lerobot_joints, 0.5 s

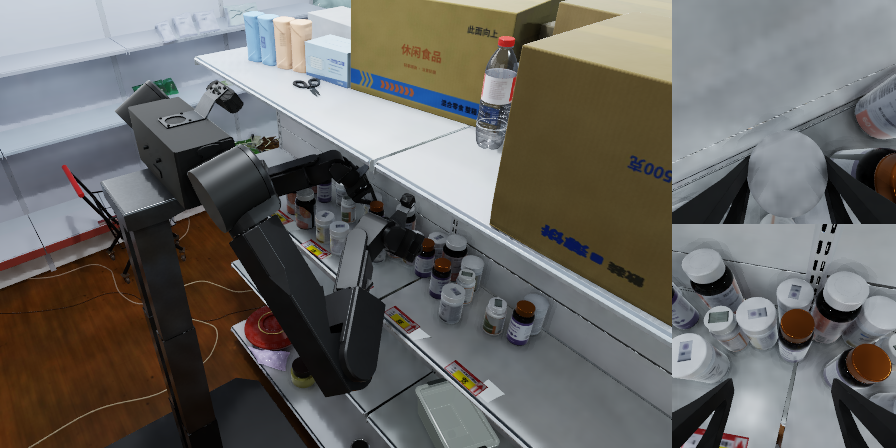R joints -13 39 29 -121 -34 -28 60, 423 -219 133, 73 18 -65, 23 -97 -1, 77. L joints 31 -10 -31 84 23 5 -64, 553 65 78, 60 -29 -74, -43 -90 0, 52. Camera -298 -921 870, 49 67 -56, 81 -59 0
{"right_j1.pos": -13.4, "right_j2.pos": 39.3, "right_j3.pos": 29.4, "right_j4.pos": -120.7, "right_j5.pos": -33.7, "right_j6.pos": -28.0, "right_j7.pos": 60.4, "right_grip.pos": 77, "left_j1.pos": 31.3, "left_j2.pos": -10.4, "left_j3.pos": -31.4, "left_j4.pos": 84.2, "left_j5.pos": 23.4, "left_j6.pos": 5.5, "left_j7.pos": -64.1, "left_grip.pos": 52}

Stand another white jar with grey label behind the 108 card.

{"right_j1.pos": -6.1, "right_j2.pos": 44.8, "right_j3.pos": 18.8, "right_j4.pos": -118.7, "right_j5.pos": -39.4, "right_j6.pos": -25.8, "right_j7.pos": 53.3, "right_grip.pos": 78, "left_j1.pos": 33.0, "left_j2.pos": -10.6, "left_j3.pos": -30.6, "left_j4.pos": 87.4, "left_j5.pos": 23.9, "left_j6.pos": 5.8, "left_j7.pos": -69.0, "left_grip.pos": 12}
